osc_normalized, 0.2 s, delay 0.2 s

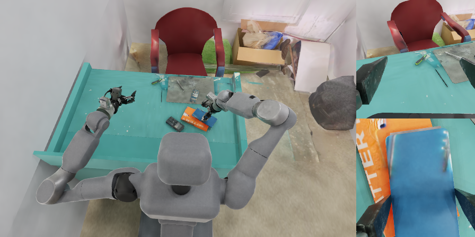R 541 -138 41, 17 25 -95, 84 -54 0, 80. L 537 329 295, 92 -25 -28, -27 -96 -2, 88. Camera -179 17 1212, 51 2 -86, 7 -100 2

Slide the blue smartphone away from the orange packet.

[-0.031, -0.161, -0.002, -0.010, -0.001, -0.289, -0.46, 0.000, 0.000, 0.000, 0.000, 0.000, 0.000, -1.00]
